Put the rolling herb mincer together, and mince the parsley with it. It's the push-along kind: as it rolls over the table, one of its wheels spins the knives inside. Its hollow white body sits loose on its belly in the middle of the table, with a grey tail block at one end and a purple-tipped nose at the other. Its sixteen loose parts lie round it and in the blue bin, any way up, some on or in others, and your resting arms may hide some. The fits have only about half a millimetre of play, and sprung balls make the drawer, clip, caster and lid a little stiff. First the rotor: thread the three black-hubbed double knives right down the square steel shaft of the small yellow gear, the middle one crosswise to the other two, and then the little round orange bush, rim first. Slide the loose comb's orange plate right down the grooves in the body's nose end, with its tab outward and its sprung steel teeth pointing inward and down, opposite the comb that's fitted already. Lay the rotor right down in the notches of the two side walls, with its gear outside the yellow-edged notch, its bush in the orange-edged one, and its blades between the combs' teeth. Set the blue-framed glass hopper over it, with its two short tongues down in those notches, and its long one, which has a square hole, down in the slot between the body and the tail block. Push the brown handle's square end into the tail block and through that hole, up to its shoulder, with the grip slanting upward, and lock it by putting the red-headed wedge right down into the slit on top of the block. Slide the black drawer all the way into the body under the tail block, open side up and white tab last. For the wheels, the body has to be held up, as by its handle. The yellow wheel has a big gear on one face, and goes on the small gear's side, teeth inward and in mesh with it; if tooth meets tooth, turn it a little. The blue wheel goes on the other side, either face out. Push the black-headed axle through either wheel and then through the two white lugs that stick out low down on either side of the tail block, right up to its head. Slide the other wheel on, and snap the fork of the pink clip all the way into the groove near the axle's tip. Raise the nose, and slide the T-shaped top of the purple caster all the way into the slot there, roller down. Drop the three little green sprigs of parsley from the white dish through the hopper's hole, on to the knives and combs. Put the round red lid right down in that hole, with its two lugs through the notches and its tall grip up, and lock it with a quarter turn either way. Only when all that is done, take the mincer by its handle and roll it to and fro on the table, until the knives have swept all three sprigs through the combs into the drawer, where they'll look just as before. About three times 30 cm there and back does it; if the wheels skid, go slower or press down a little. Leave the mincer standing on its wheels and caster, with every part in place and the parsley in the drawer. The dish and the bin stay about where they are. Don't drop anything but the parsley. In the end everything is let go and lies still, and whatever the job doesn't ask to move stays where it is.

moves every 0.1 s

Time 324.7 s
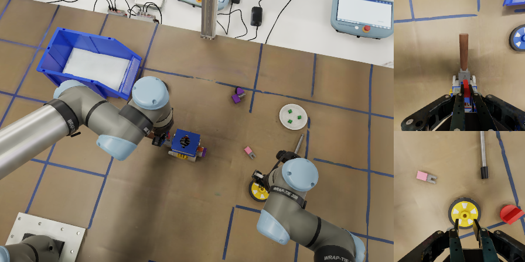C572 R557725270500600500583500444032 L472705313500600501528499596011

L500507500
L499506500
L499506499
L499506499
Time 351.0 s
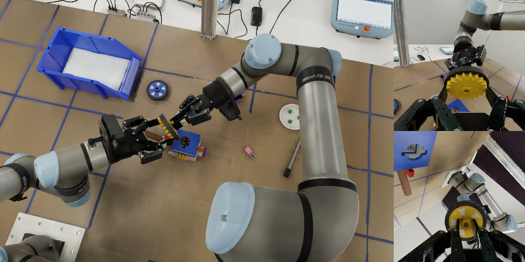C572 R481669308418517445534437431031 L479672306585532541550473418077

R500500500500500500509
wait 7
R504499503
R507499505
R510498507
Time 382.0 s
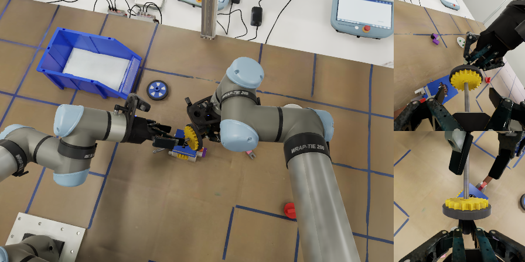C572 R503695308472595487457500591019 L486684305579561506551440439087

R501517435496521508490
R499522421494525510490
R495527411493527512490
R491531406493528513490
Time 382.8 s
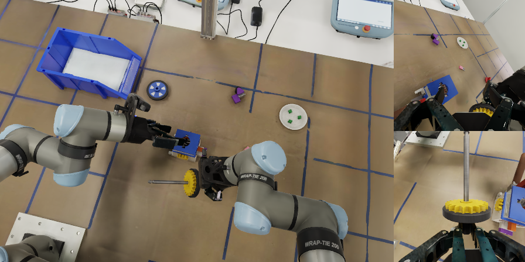C572 R500708270452587492496506600019 L486684305579561506551440439087

R491515464497511505490
R494509479498507503490
R497505489499504501490
R498502495
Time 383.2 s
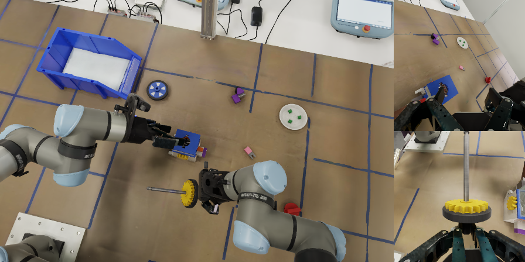C572 R499711263449586494503509600019 L486685305579561506551440439087

R499501497
hold
hold
R499501500500501500490
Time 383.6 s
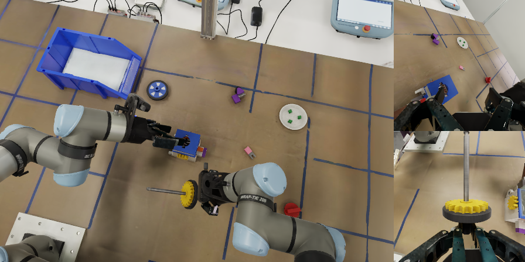C572 R499711263449586495504509600019 L486685305579561506551440439087

R497502501499503500490
R496503501497505499490
R494504501496508498490
R492506501494511498490
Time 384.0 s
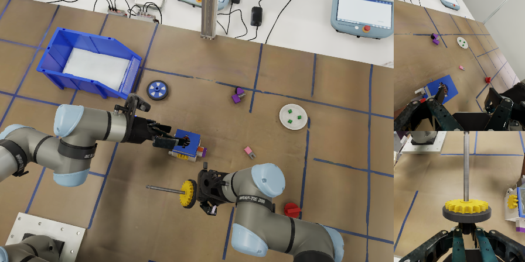C572 R498711263449586495508510599019 L486685305579561506551440439087

R490508500493513497490
R488509500492516497490
R487510500491518497490
R485511500490520496490
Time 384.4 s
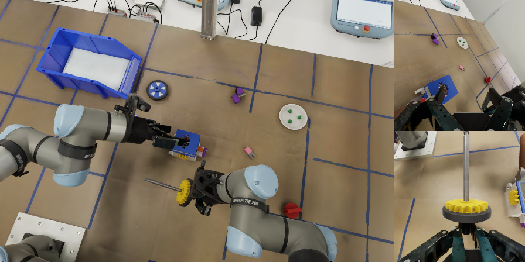C572 R495713263450587496521516596019 L486685305579561506551440439087

R483511500489522496490
R482512500489524496490
R481512499489526496490
R479512498488527496490
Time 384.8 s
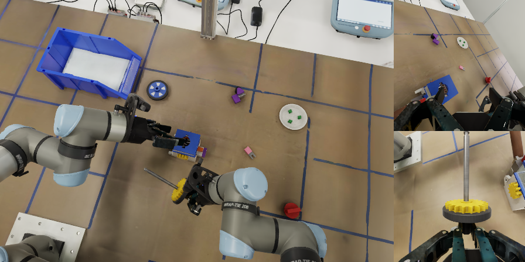C572 R491716263453588498541524588019 L486685305579561506551440439087

R478512498488529497490
R477512497488530497490
R476512497488531498490
R476512496488531498490
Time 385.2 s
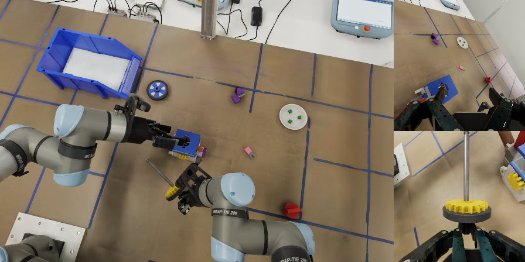C572 R485719263455589501562531573019 L486685305579561506551440439087

R475512495488532499490
R475511494488532499490
R475510493489532500490
R475510493489532500490
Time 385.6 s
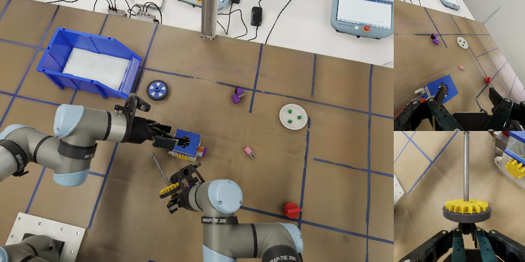C572 R480721261456590504579536550019 L486685305579561506551440439087

R475509492489532501490
R476508492489531501490
R476507491490530502490
R477507491490529502490
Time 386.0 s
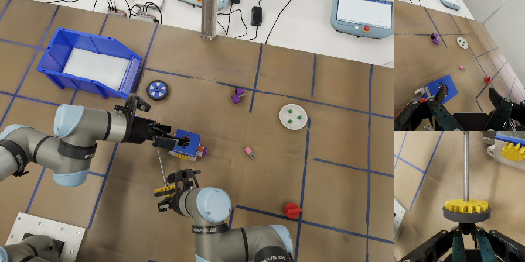C572 R474723259457590508588540525019 L486685305579561506551440439087

R478506491491528502490
R479505491491526503490
R480505491492525503490
R482504491492523503490
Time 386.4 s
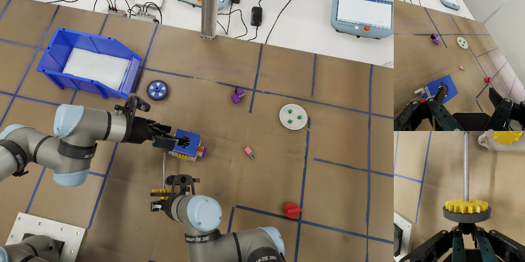C572 R469724257457590511590543501019 L486685305579561506551440439087

R483504492493521503490
R485503492493518503490
R487503493494516503490
R489502494495513502490
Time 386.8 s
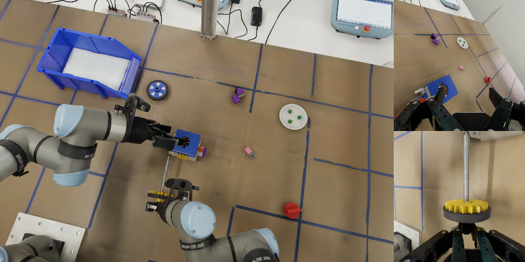C572 R465725255456589513588545484019 L486685305579561506551440439087

R492502495496511502490
R494501497498507501490
R496501498499505501490
R498501499
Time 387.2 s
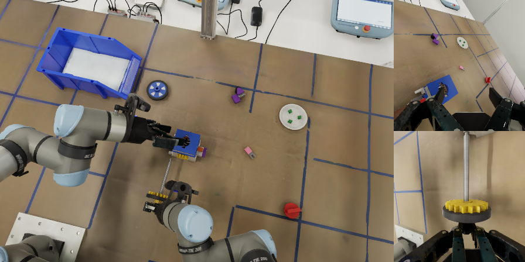C572 R463725254456589514586546476019 L486685305579561506551440439087

hold
hold
hold
hold
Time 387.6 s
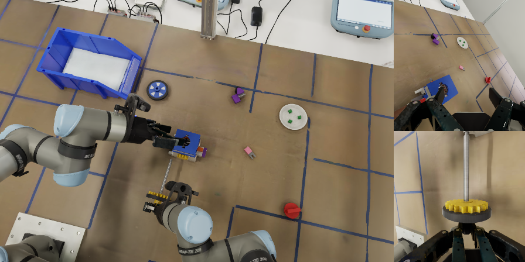C572 R463725254456589514585546475019 L486685305579561506551440439087

L499501501501501500500
L498503503502502501500
L496507505505504503500
L493513508508507506500
L490519511511510509500
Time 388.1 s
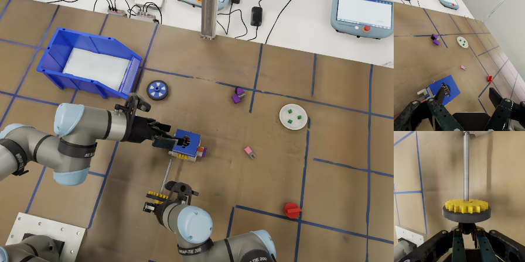C572 R463725254456589514585546476019 L485686306578562506550443435087

L487523514513513511500
L484527516516516513500
L480531517517519515500
L477534517519522516500
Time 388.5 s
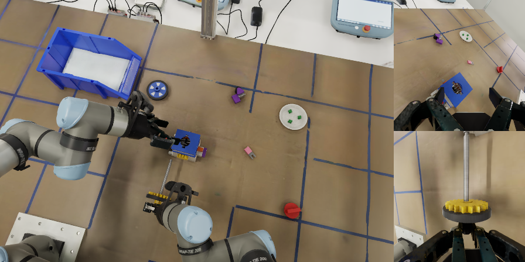C572 R463725254456589514585546476019 L481692310572569505546457422087

L474536517519525518500
L472536516519528518500
L470536515519530519500
L468536513518532518500
